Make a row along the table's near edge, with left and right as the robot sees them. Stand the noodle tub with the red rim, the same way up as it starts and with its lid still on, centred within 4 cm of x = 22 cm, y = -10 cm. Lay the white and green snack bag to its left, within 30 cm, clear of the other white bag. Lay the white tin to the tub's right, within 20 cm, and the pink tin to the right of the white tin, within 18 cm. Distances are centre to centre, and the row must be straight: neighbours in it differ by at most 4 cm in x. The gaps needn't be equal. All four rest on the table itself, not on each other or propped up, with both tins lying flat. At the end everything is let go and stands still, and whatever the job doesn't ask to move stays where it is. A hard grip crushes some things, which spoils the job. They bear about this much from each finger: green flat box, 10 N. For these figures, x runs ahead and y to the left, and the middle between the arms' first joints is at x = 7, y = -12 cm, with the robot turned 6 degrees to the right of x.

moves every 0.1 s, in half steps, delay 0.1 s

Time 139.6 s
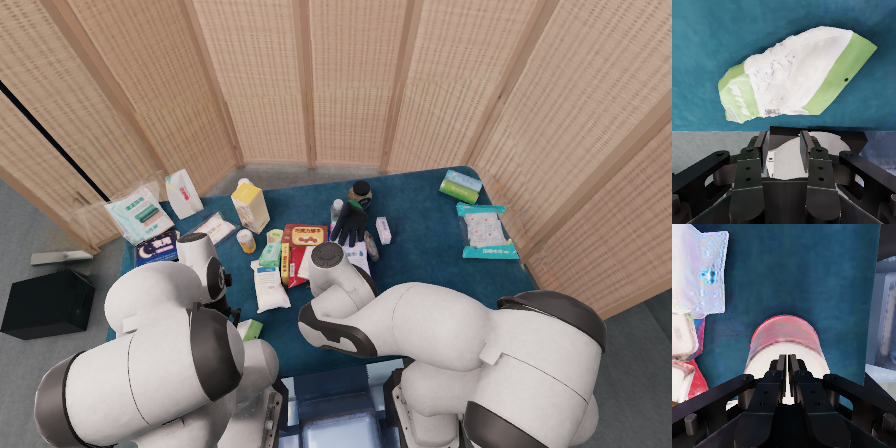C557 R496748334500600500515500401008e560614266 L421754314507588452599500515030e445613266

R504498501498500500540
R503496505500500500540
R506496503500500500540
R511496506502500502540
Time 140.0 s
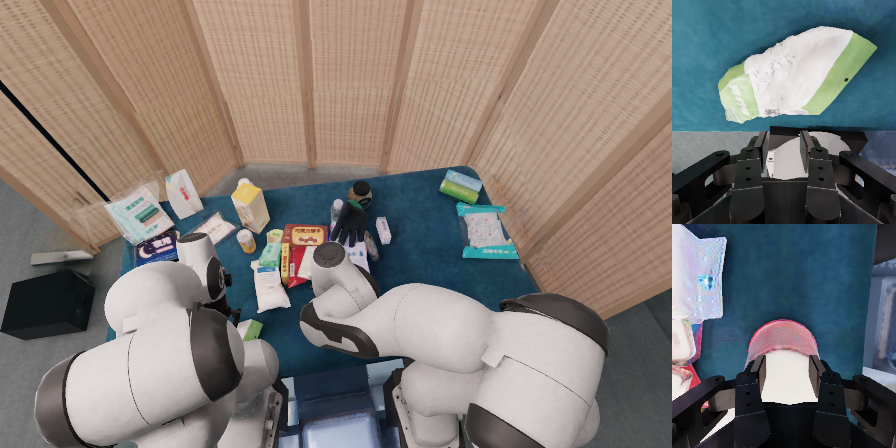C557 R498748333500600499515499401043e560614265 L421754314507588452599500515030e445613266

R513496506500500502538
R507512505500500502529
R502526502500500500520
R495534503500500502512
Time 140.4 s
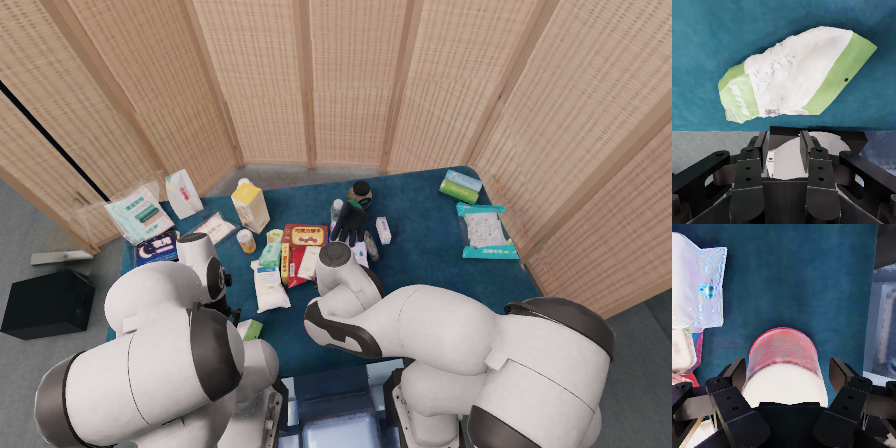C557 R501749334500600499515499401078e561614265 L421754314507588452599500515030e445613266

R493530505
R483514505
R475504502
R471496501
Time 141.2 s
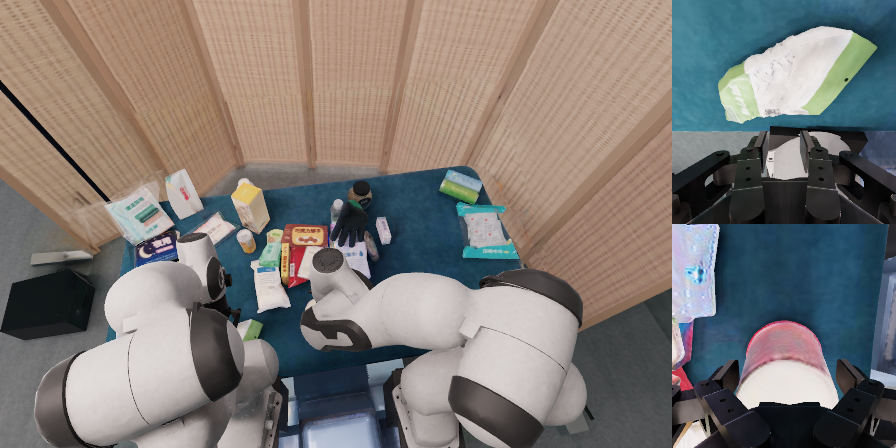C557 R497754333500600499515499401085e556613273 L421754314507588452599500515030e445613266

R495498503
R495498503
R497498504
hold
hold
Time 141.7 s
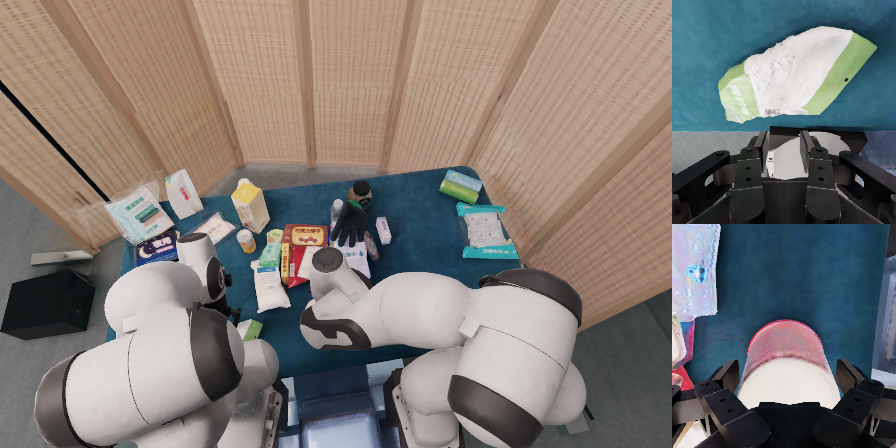C557 R496754334499600499515499401085e556613273 L421754314507588452599500515030e445613266

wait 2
R500500500500500500460
R500498500500500500460
R500498500500500500460
R500500500502500500460
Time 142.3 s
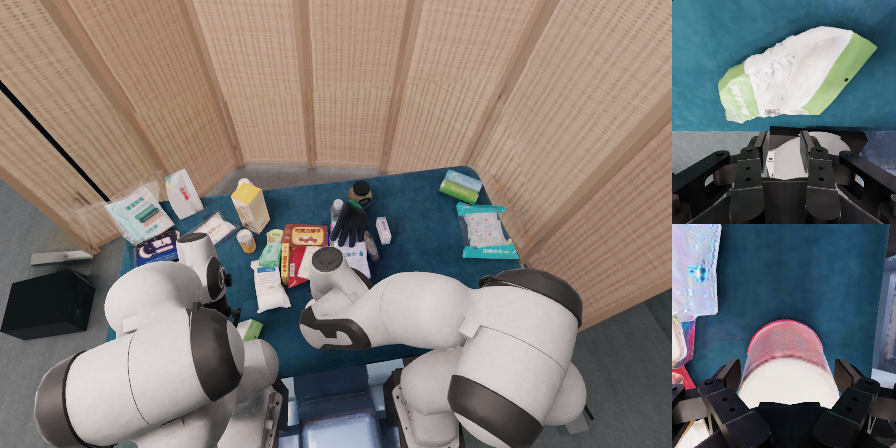C557 R496754334500600499515499401081e556613273 L421754314507588452599500515030e445613266

R500500500502500500460
R500500500500500500460
hold
hold
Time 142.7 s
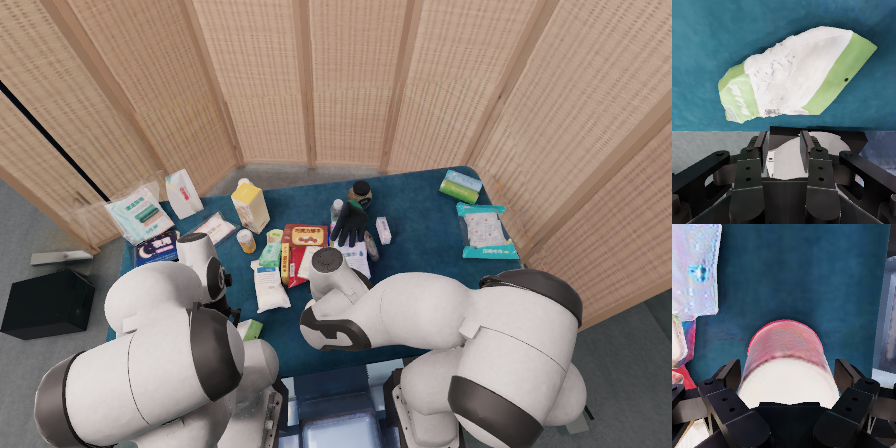C557 R496754334499600500515500401081e556613272 L421754314507588452599500515030e445613266

R499496482
R498490465
R496492447
R495494444
R496502459
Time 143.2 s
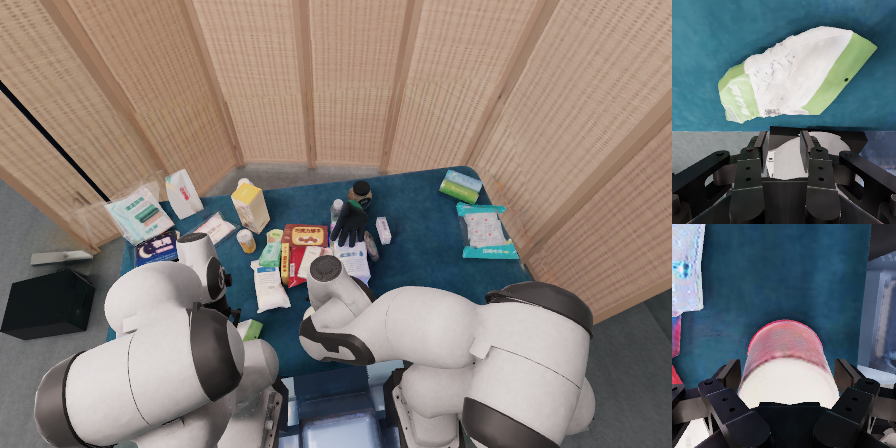C557 R495753326500600499515499401081e559613268 L421754314507588452599500515030e445613266

R496504473
R497502491
hold
hold
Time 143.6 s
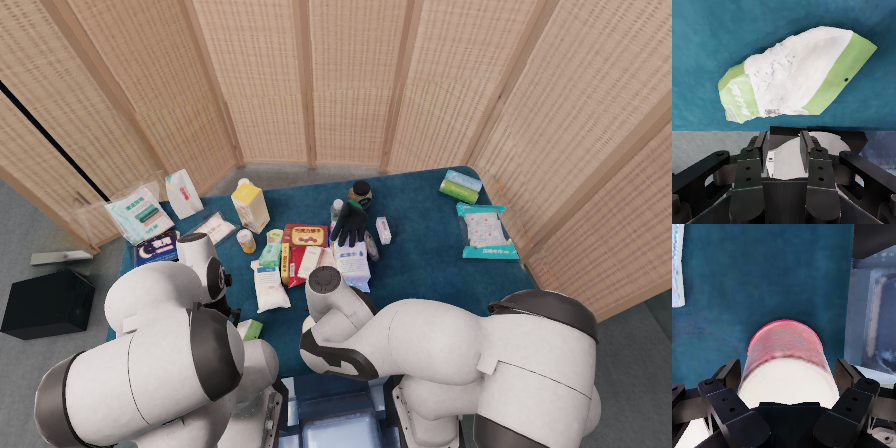C557 R495754322500600499515499401081e560614265 L421754314507588452599500515030e445613266

hold
R498498500500500500514 L500500500500500500540
L500500500500500500540
R515496505 L500500500500500500540
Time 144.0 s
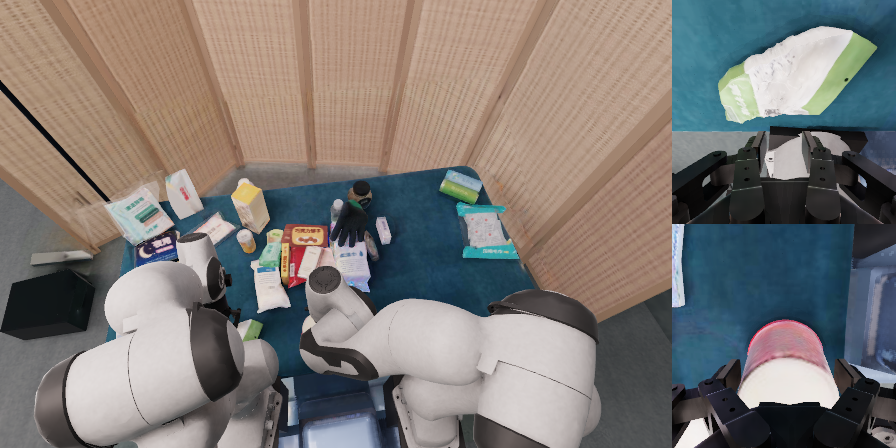C557 R495754322500600499515499401082e561614265 L421754314507588452599500515038e445613266

R535494508 L500500500500500500532
R548472526 L500500500500500500523
R546452540 L500500500500500500514
R561436562500502500500 L500500500500500500505
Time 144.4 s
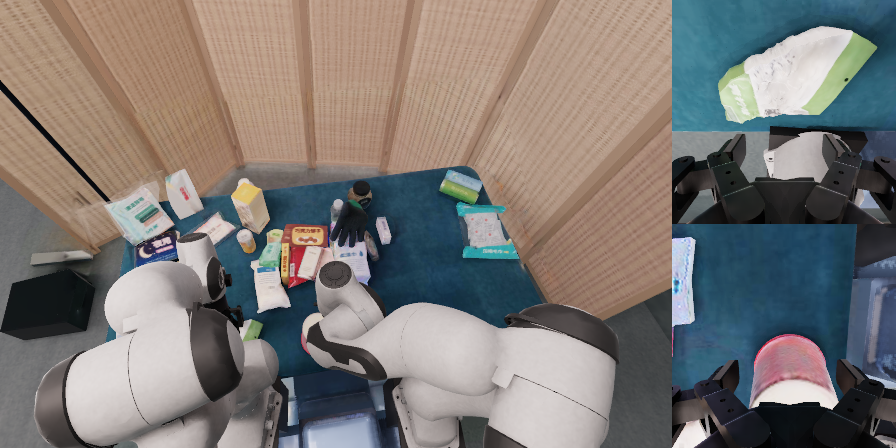C557 R502751325500600500515500401085e564615260 L421754314507588452599500515072e445613266

R583440574500504498500
R603450577500506498500 L509482508
R604458573498508500500 L516464515
R604462571498508500500 L545460546508506499500
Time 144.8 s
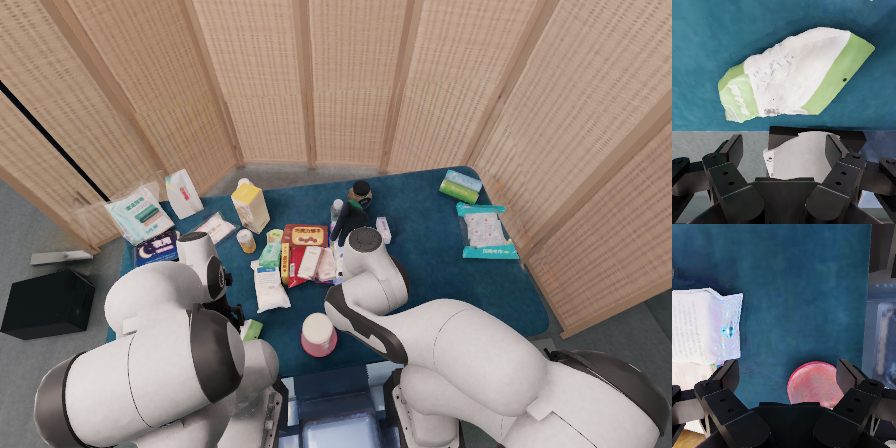C557 R518739340499600500510500401085e569619250 L421753315507588452599500515074e445613265

R604460571498506500500 L570470568519514497500
R607458568500506498500e471498501 L592492584523516496500
R609458564500508498500e472496510 L591500588523514498500
R612460559498508498500 L589506591523514498500
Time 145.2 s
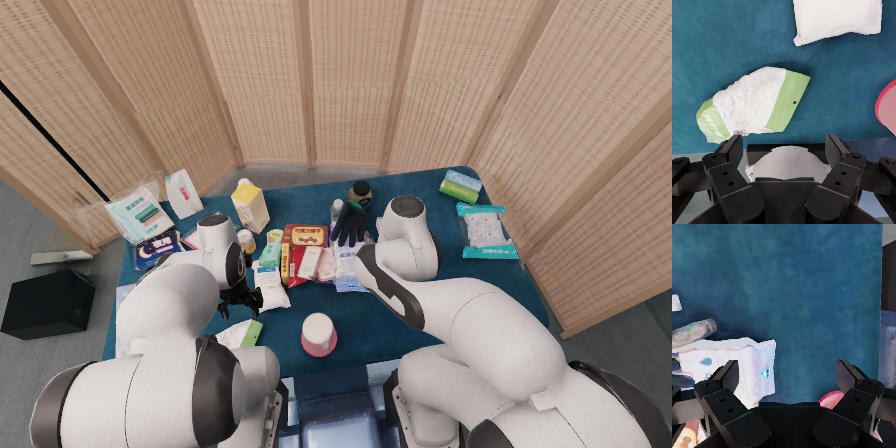C557 R540731355499600500504501400085e565619249 L436748330505593464600497505074e446614260

R613460555498508500500 L590508594521514497500
R615462553498508500500 L591506592521516497500
R618462547498508500500 L589506591520516499500
R617462541498508500500 L591506592522516502500
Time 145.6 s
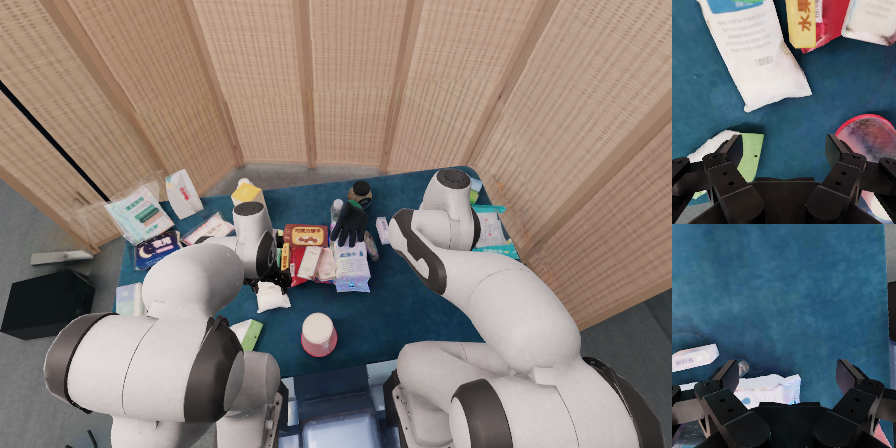C557 R564722367499600501497501400085e562617255 L454749349502598479600496492074e445612271

R619460539498510500500 L589506591522516502500
R610464534498508500500 L580506584518514501500
R600468530498506500500 L571504576516512501500
R569478521498504500500 L548504554512508500500
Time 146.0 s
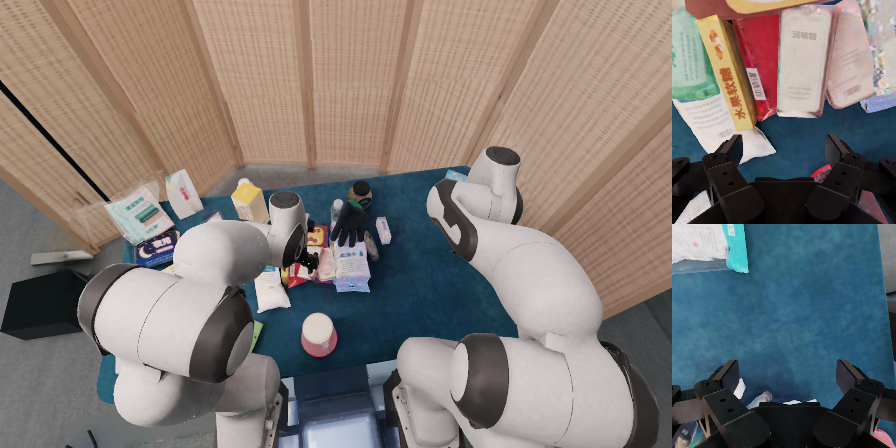C557 R588714375499600500490500400085e562614263 L472750368500600494598498480074e447612284

R548484514498504498500 L533502536508506501500
R517494505 L512500514
R506498499 L503498507
R501502496
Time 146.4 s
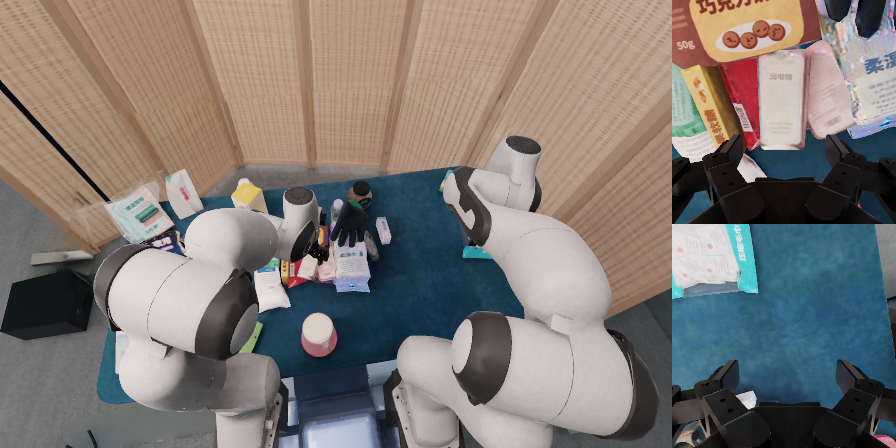C557 R596712378500600500488500401085e564613267 L478750374500600499597500476074e448613291

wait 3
L504514515
L507530534
L510552538
L507560532
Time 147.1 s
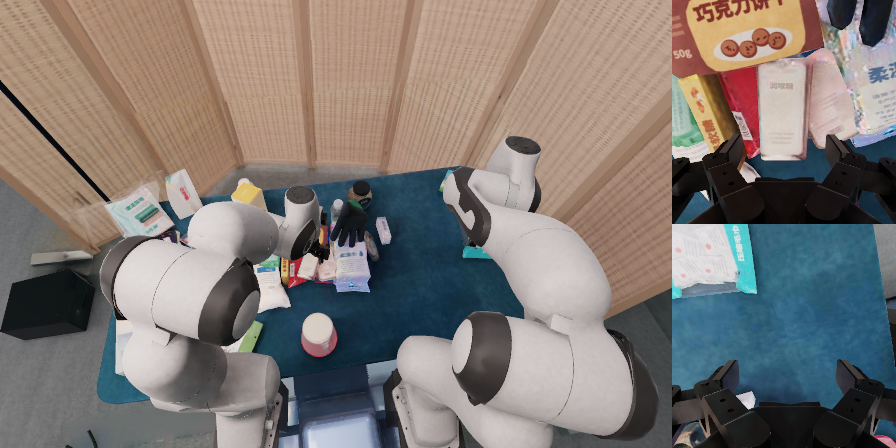C557 R596712378500600500488500401085e564613267 L479754378500600499597500476074e447615296

L502546512
L501532506
L500522502
L502522502
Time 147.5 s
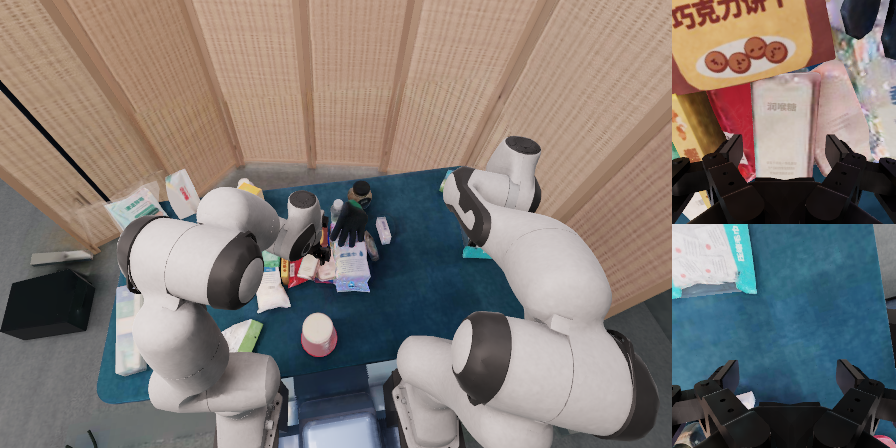C557 R596712378500600500488500401085e564613267 L479763380500600499597500476074e446618308

L500514502
L502504502
hold
hold
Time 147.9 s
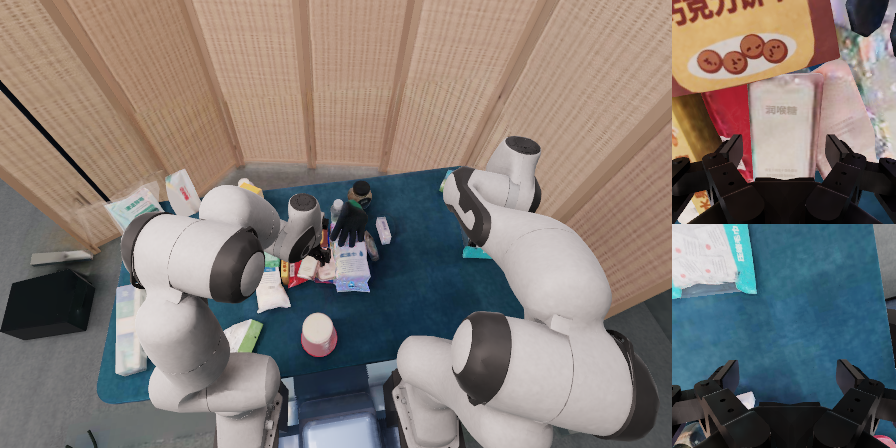C557 R596712377500600500488500401085e563613267 L480765380500600499597500476074e446619310

hold
hold
L500500500500500500460
L500498500500500500460
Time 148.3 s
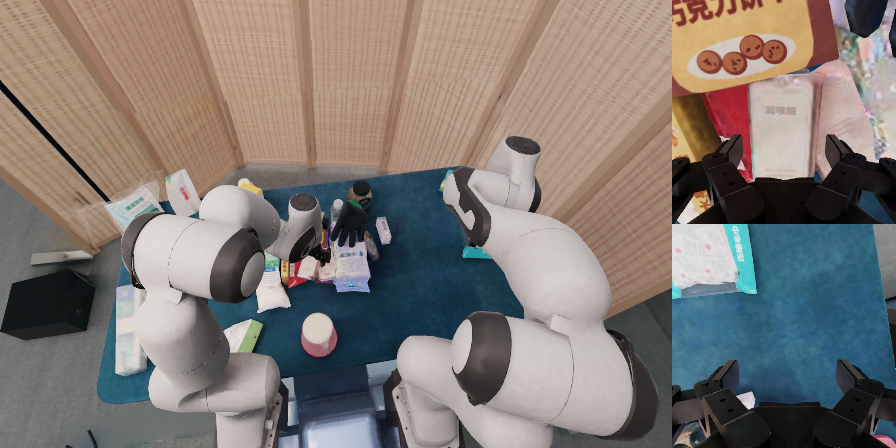C557 R596712377500600500488500401085e563613267 L480765380500600499597500476073e446619310

L500498500500500500460
L500498500500500500460
L502488486500500500460
L504474474500500500460
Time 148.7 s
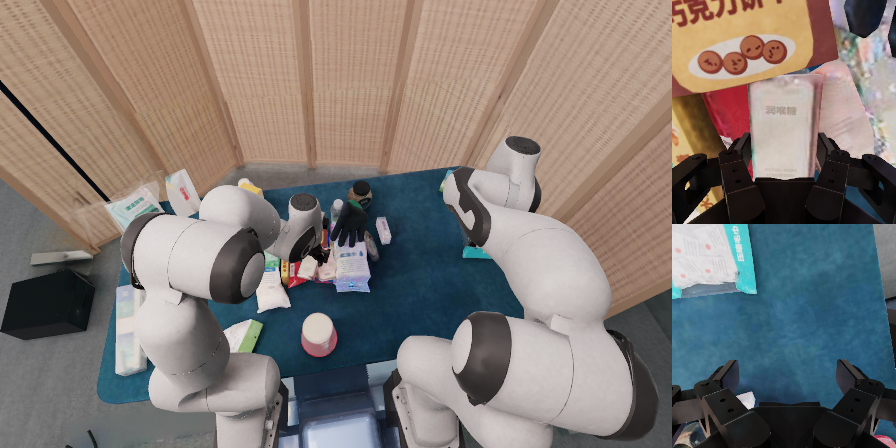C557 R596712377500600500488500401085e563613267 L480765380500600499597500476056e447618308

L505456470500500500460
L504448476
L502470488
L501492494
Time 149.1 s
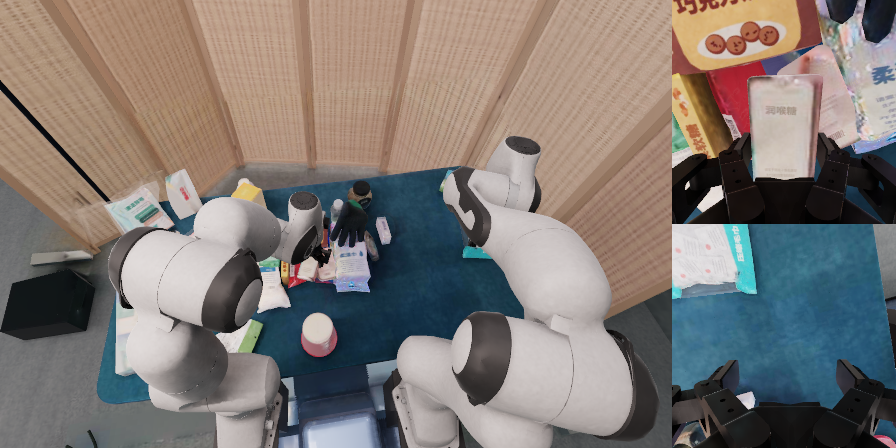C557 R596712377500600500488500401085e563613267 L480757376499600499597500477056e447615299

L500508498
hold
hold
hold
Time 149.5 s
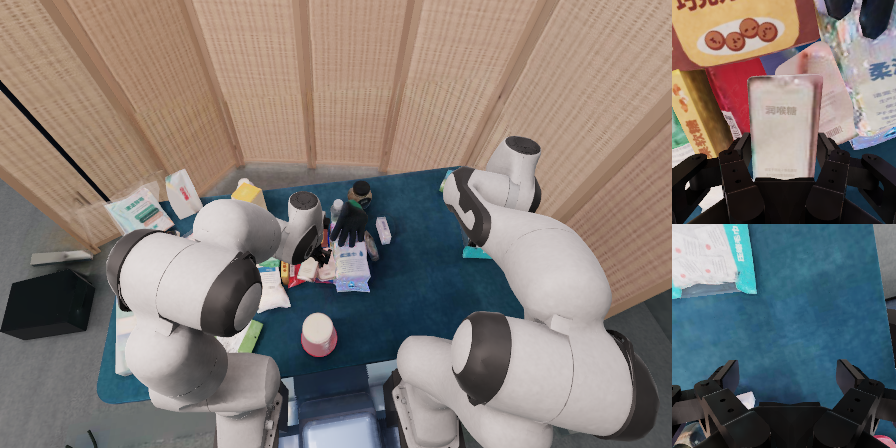C557 R596712377500600500488500401085e563613267 L480757375500600499597500476056e448615298

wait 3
L522500487500496500490
L545500473500490500490
L579500450502484500490
L593500438502480500490
L595500428500478500490
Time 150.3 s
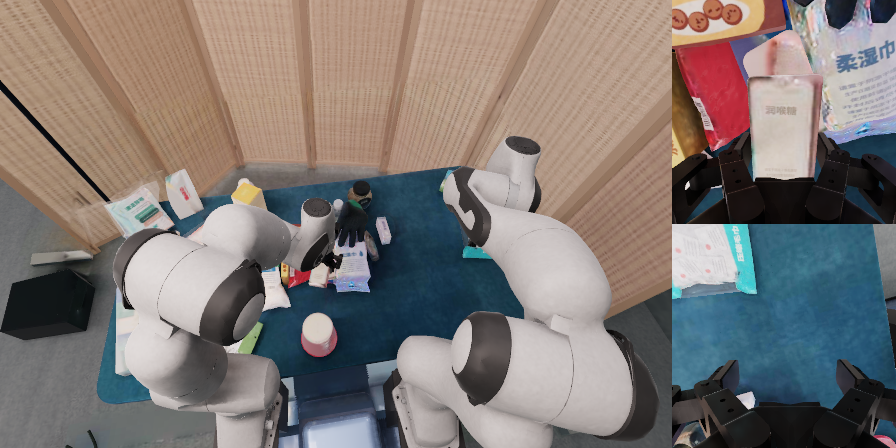C557 R596712377500600500488500401085e563613267 L492757368500600499599500485056e450615296

L591500426500476500490
L578498417500478500490
L574498407502482500490
L559502398500482500490
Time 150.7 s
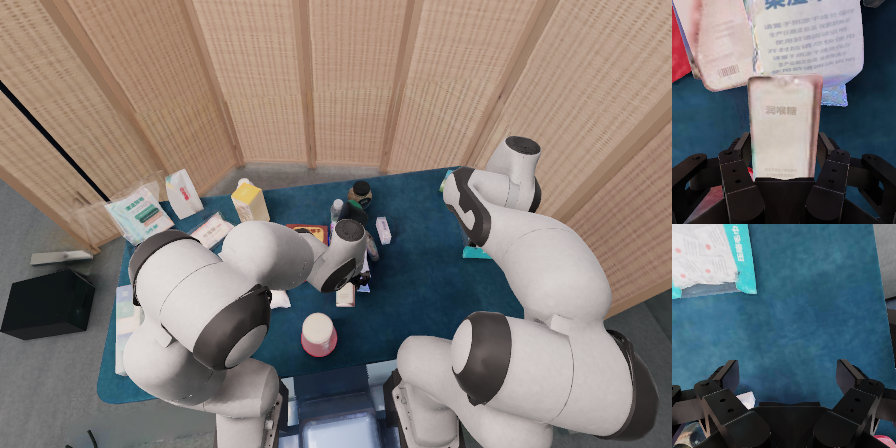C557 R596712377500600500488500401085e563613267 L510757352500600499600500501056e454614291

L552506393500480500490
L539526409500484500490
L532542424502488500490
L516568462500494500490
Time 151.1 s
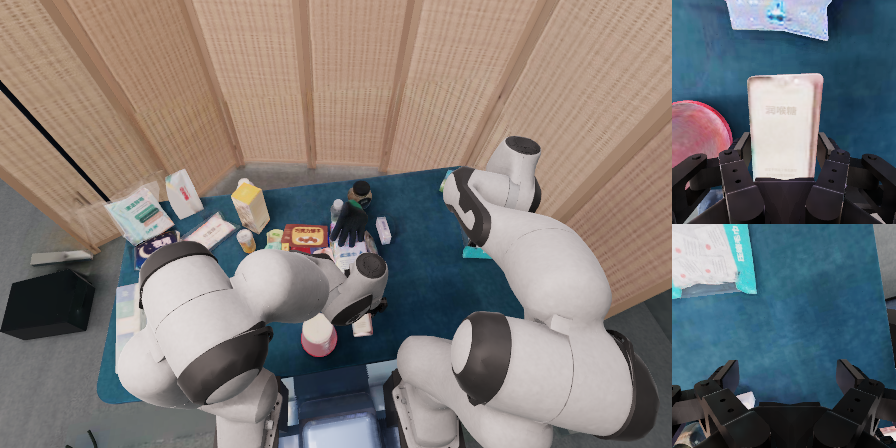C557 R596712377500600500488500401085e563613267 L520760331500600500599500513056e456614287

L508582489
L501566508
L501544508
L504520503
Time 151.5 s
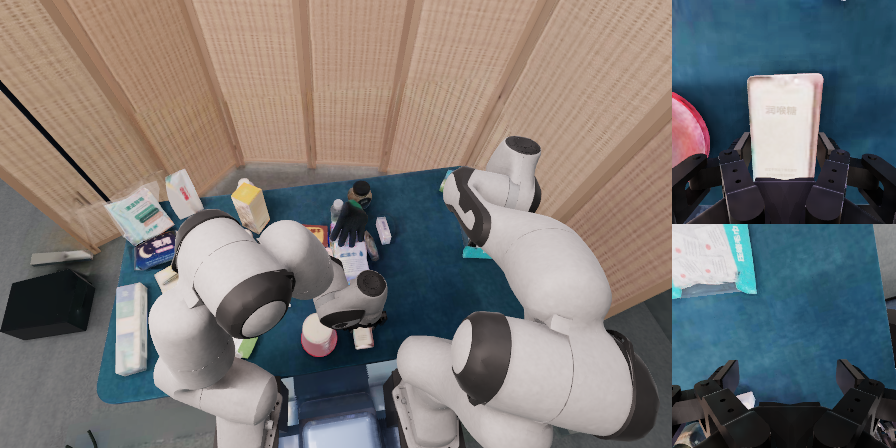C557 R596712377500600500488500401085e563613267 L521775328500600498599500514056e461620305

L502520498
L502516502
L501508506
hold
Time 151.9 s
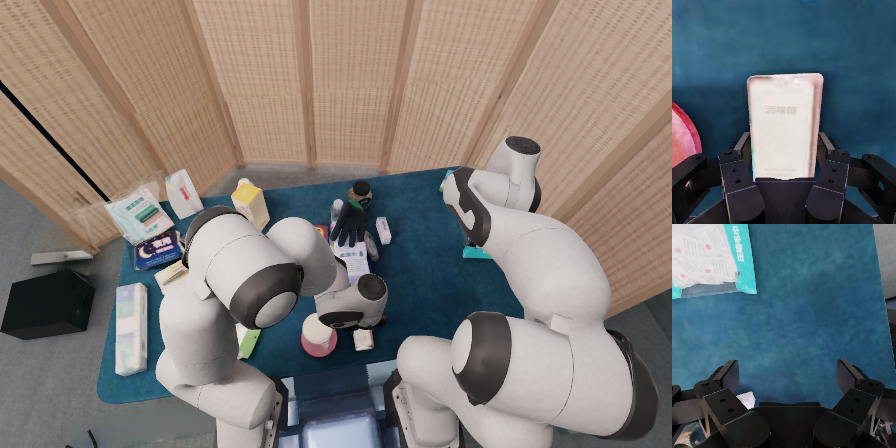C557 R596712377500600500488500401085e563613267 L522778328500600499599500514056e464622308

hold
hold
hold
hold
hold
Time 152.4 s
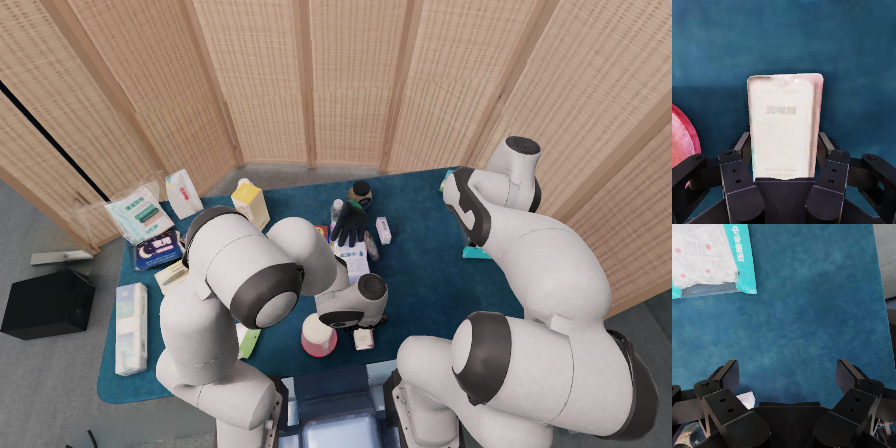C557 R596712377500600500488500401085e563613267 L522778328500600499599500514056e464622308

L500498500500500500518
L500498500500500500518
L499476506500500500518
L498454510500498500512
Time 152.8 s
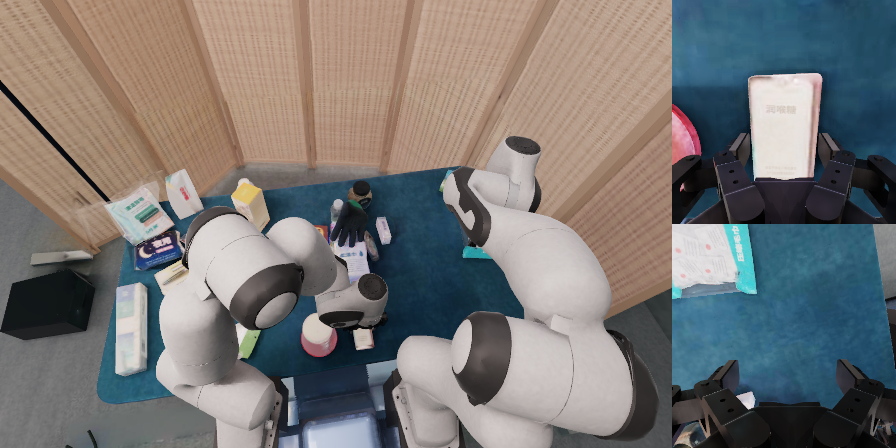C557 R596712377500600500488500401085e563613267 L522777328500600499599500514067e463621307

L489442543500486500500
L481450568500476500500
L476454597498472500500
L472452609498468500500
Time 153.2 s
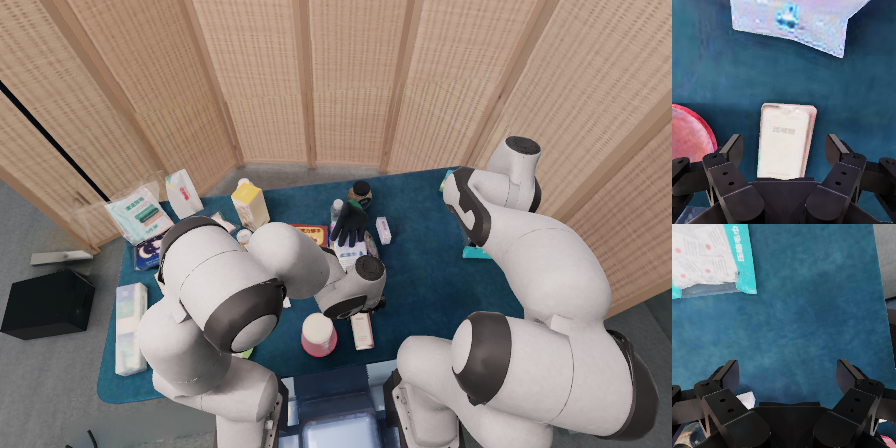C557 R596712377500600500488500401085e563613267 L519767339500600500596500527074e458617299

L458446607498468500500
L444446598498468500500
L426450583498470500500
L419450578500472500500
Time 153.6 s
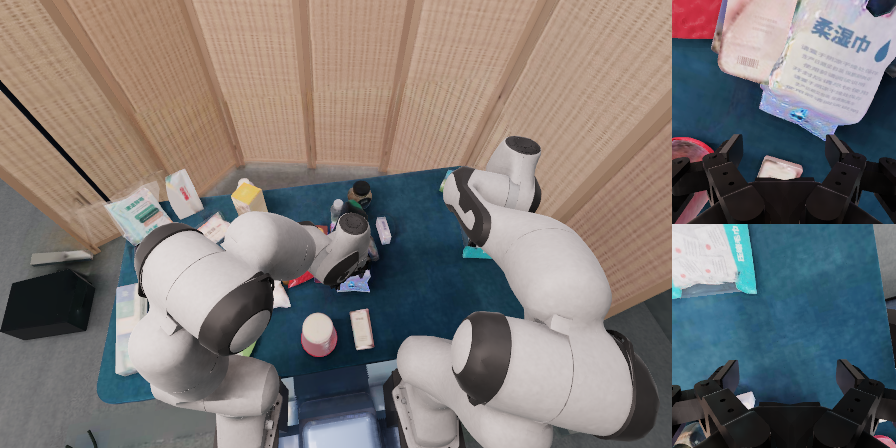C557 R596712377500600500488500401085e563613267 L509755361500600500586500550074e453615296

L426472559500476500500
L437490549500480500500
L468520525498490500500
L488532514
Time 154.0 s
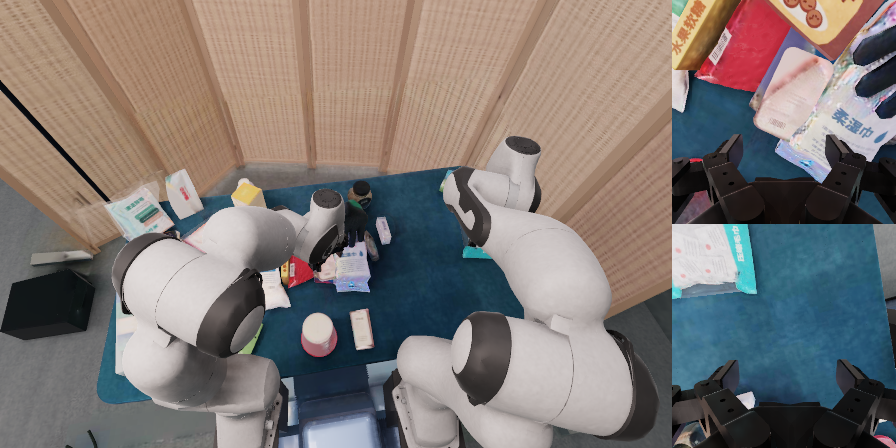C557 R596712377500600500488500401085e563613267 L494750373500600500577500564074e450614294

L503524505
L502508502
L500496502
L498498500
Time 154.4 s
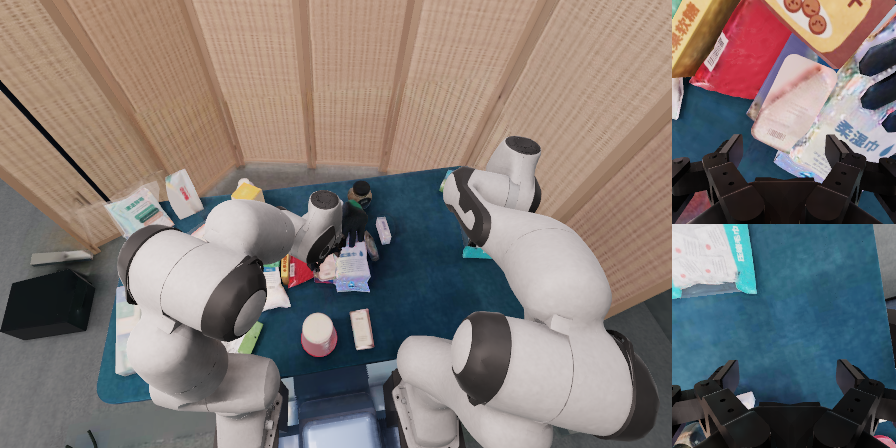C557 R596712377500600500488500401085e563613267 L494754374500600500576500564074e450615298

hold
hold
L494514513500502500460
L486528524500502500460
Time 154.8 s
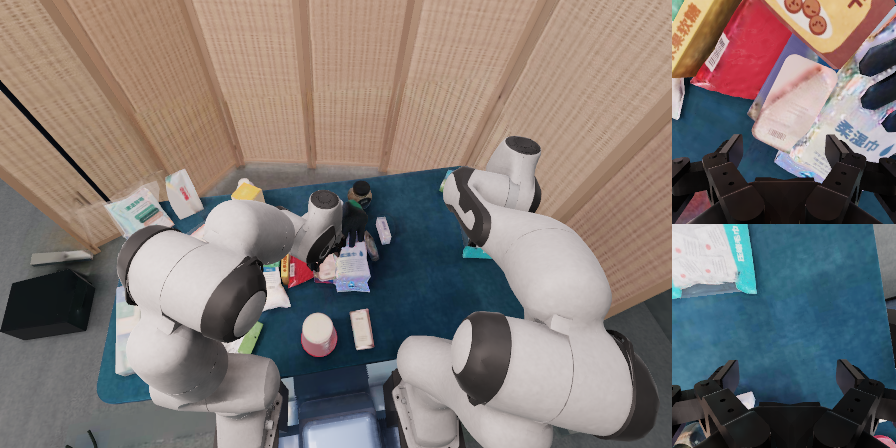C557 R596712377500600500488500401085e563613267 L494754375500600500577500564072e450616299

L485540530500502500460
L490538523500500500469
L498528512502500500478
L501524506502500500488
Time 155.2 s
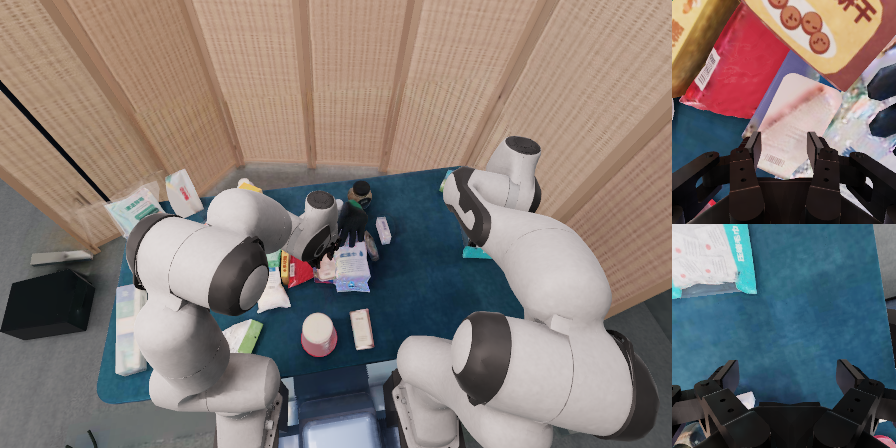C557 R596712377500600500488500401085e563613267 L491761379500600499577501564038e449618307

L502516502
L502508502
hold
L500502502
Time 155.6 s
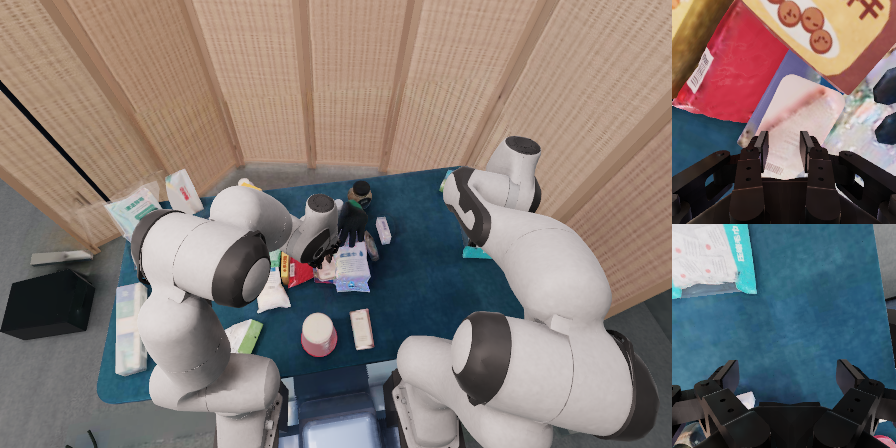C557 R596712377500600500488500401085e563613267 L491764379500600500577500564030e449619310

L500504500
L500506500
L494506499500510500500
L486506496500520500500
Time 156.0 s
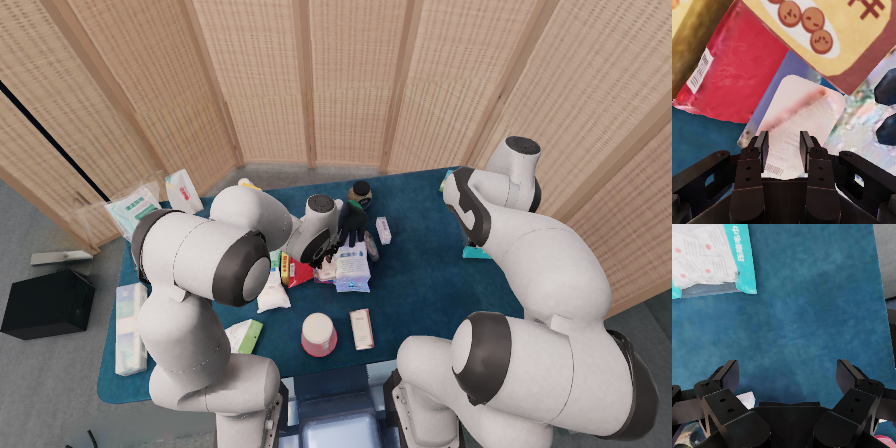C557 R596712377500600500488500401085e563613267 L491764379499600500578501562030e449619310

L483508493500524498500
L483508493500524498500
L482508489500524500500
L480506487498524500500
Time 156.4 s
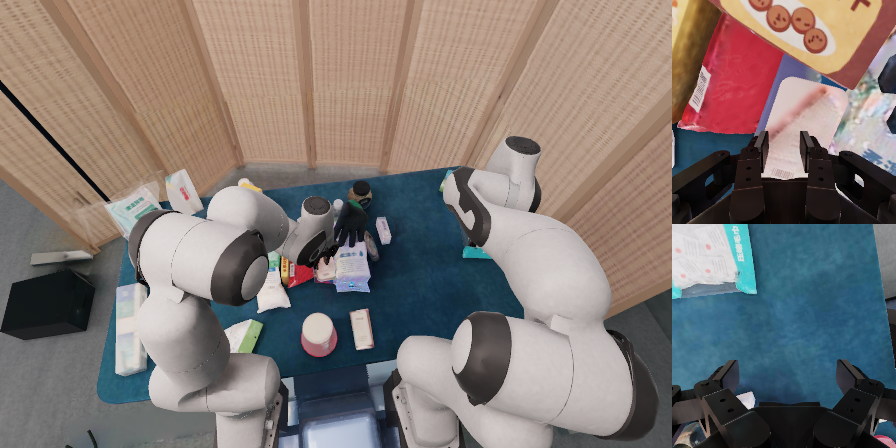C557 R596712377500600500488500401085e563613267 L488765378500600500588500548030e448619310

L484504489498514500500
L485502490498512500500
L488502488498516500500
L488502488498514500500
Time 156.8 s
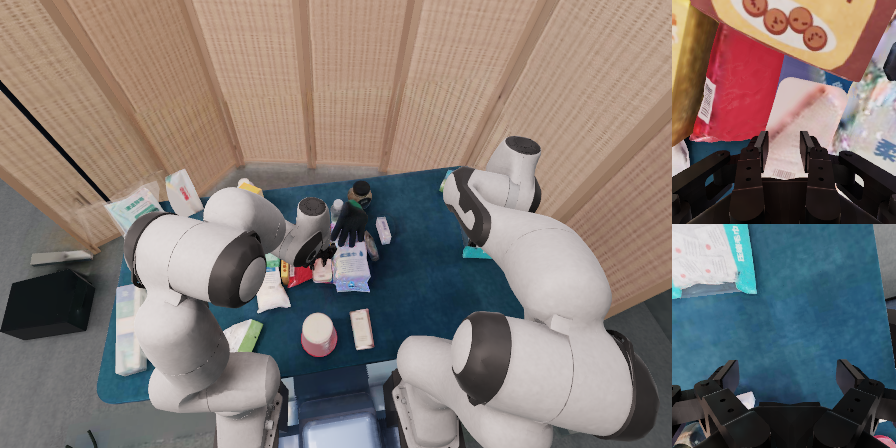C557 R596712377500600500488500401085e563613267 L485765377500600500593500537030e447619309

L485502490500516500500
L487504492500518500500
L487504492500514500500
L493504495498506500500
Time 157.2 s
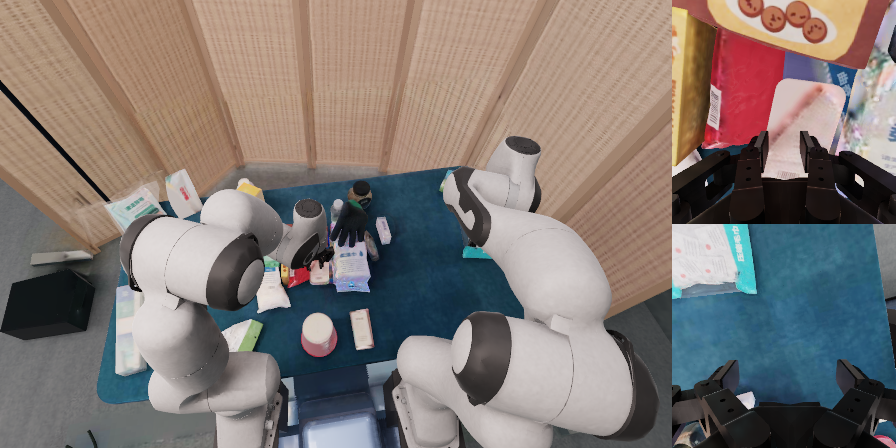C557 R596712377500600500488500401085e563613267 L483765376500600500597500525030e447618307

L497504495
L499504496
L499504496
L500500500
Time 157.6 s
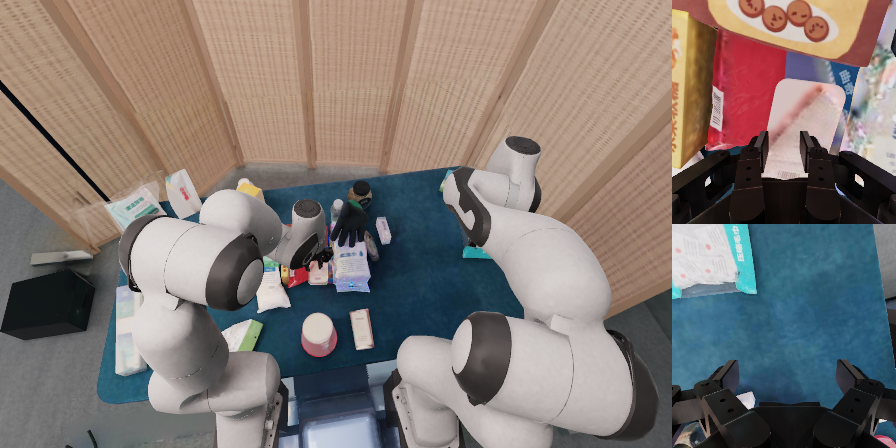C557 R596712377500600500488500401085e563613267 L483765376500600500597500524030e447618307

hold
hold
hold
hold
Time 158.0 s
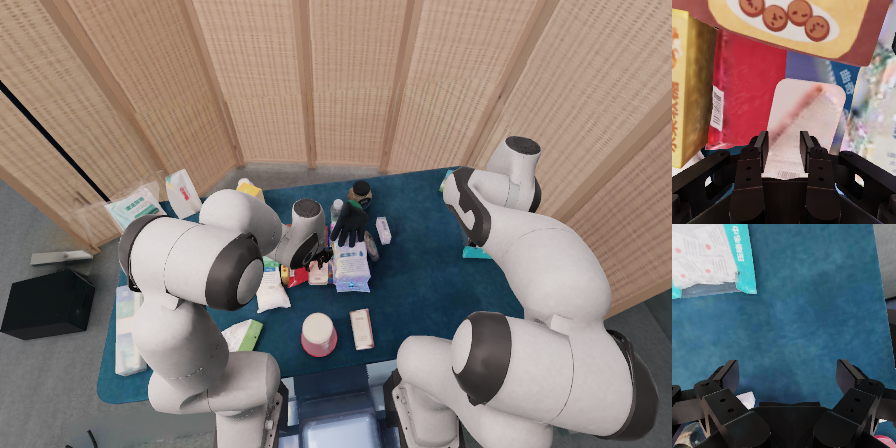C557 R596712377500600500488500401085e563613267 L483765376500600499597500524030e447618307

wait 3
L500494498502500500540
L503488496502498500540
L506486487502492500540
L507488481500486500540
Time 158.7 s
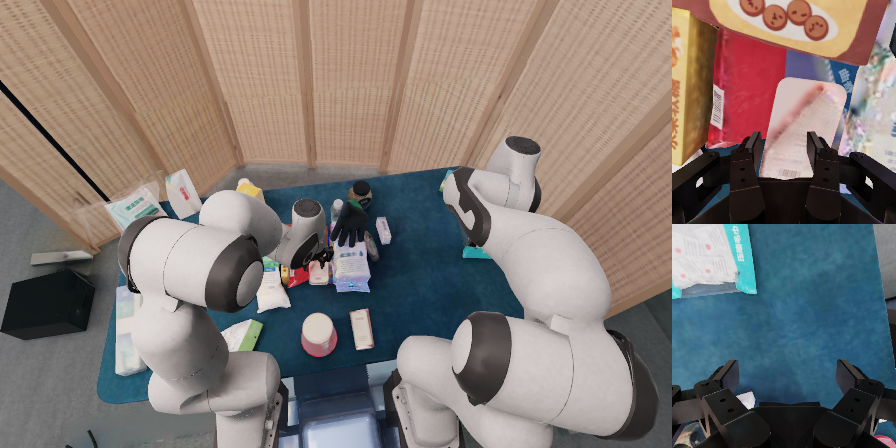C557 R596712377500600500488500401085e563613267 L483764375500600499597500525047e447618306

L510494473500480500534
L513496472502478500525
L513498468502478500516
L513498468502478500507
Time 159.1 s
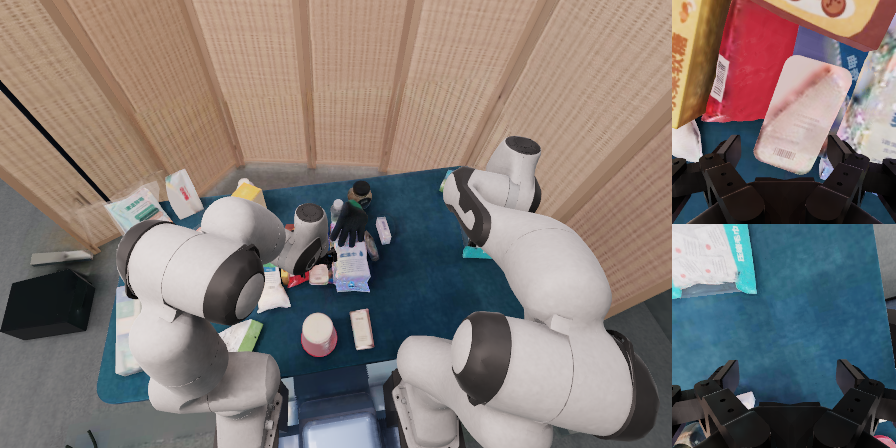C557 R596712377500600500488500401085e563613267 L485763370500600499592500539081e448616303

L507514483502488500500
L503528496
L499534504
L499528506
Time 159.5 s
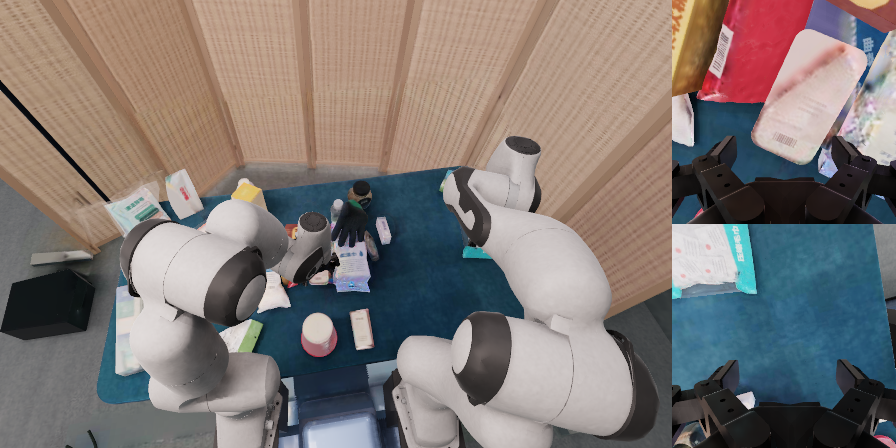C557 R596712377500600500488500401085e563613267 L486767366500600499589500545085e449617303

L501510506
hold
L500496502
hold
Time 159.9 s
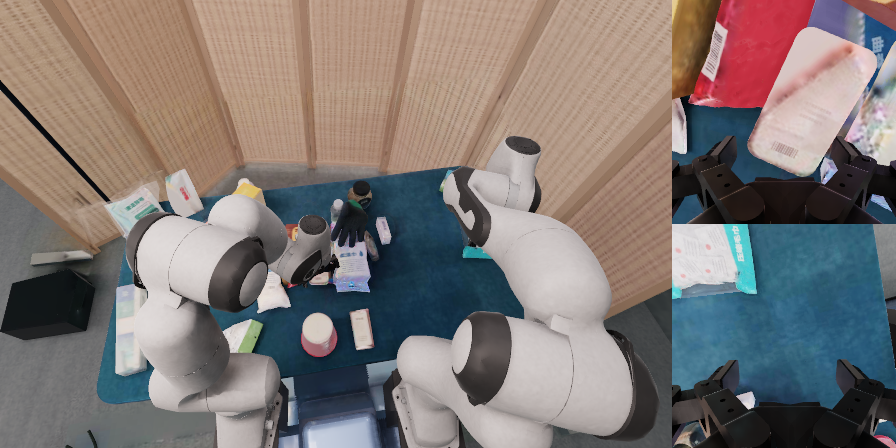C557 R596712377500600500488500401085e563613267 L486770367500600499589500545085e448618308

hold
hold
hold
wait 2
L500500500500500500460
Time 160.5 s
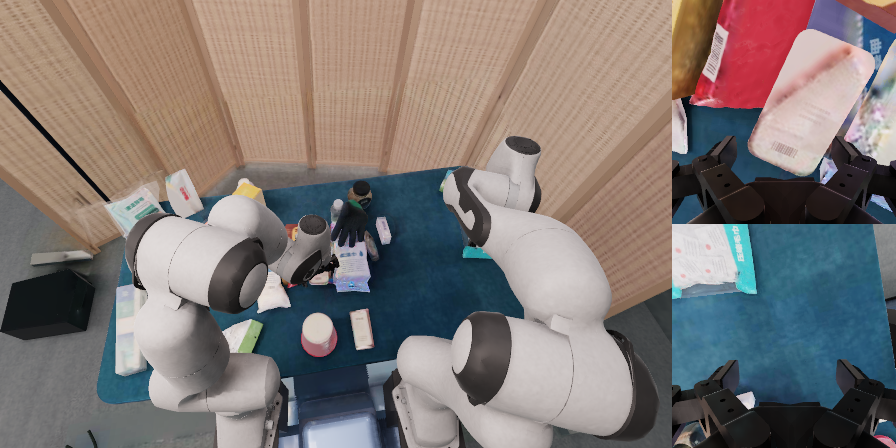C557 R596712377500600500488500401085e563613267 L486770367500600500589500546085e448618307

L500500500500500500460
L500498500500500500460
L500498500500500500460
L501480496500500500460
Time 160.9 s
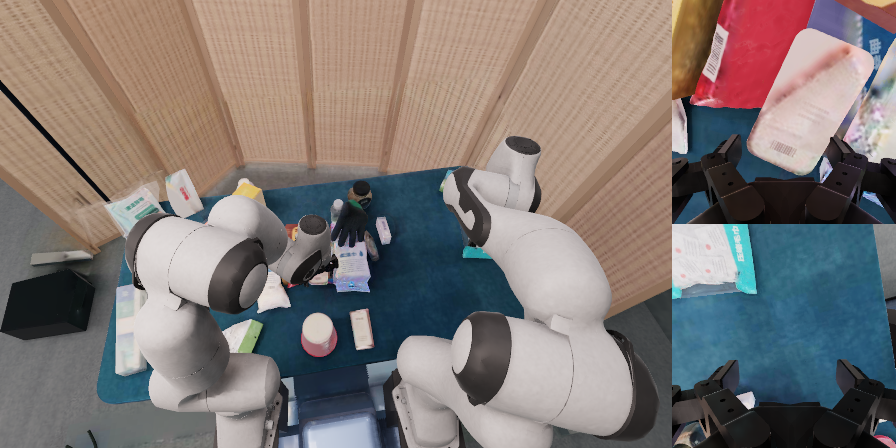C557 R596712377500600500488500401085e563613267 L486769367500600500589500546076e449618306

L502460490500500500460
L502448486
L503450484
L501474492
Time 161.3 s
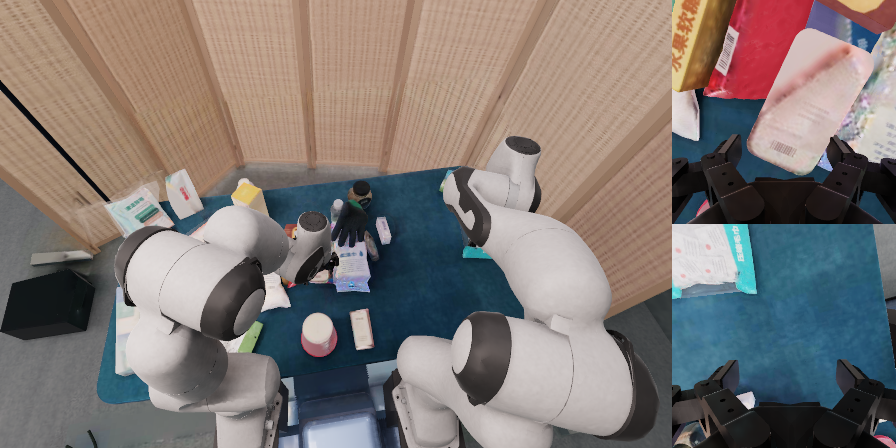C557 R596712377500600500488500401085e563613267 L487762365500600501589500546076e449615298

L500492498
L500504500
hold
hold
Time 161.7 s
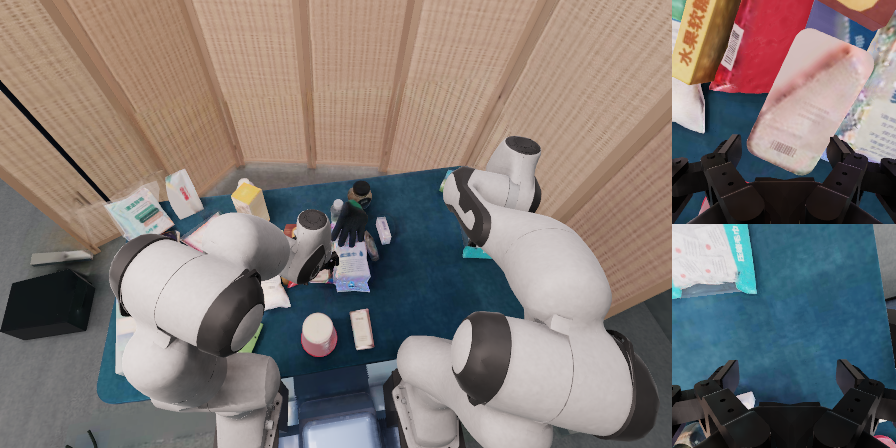C557 R596712377500600500488500401085e563613267 L487760364500600500589500546076e450614293

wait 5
L522500487500498500490
L547500475
L582498455500494500490
L598498447500492500490
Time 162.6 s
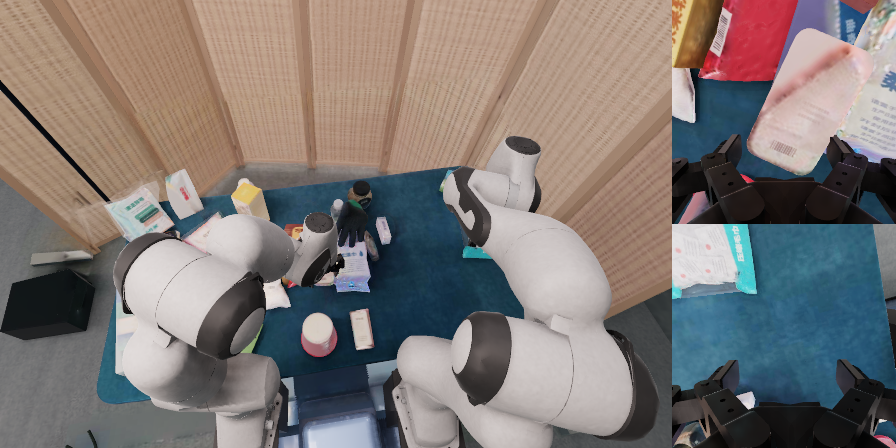C557 R596712377500600500488500401085e563613267 L493760361500600500588500547076e451614293

L605498442498492500490
L604498444498492500490
L602498448500494502490
L602498446500494502490
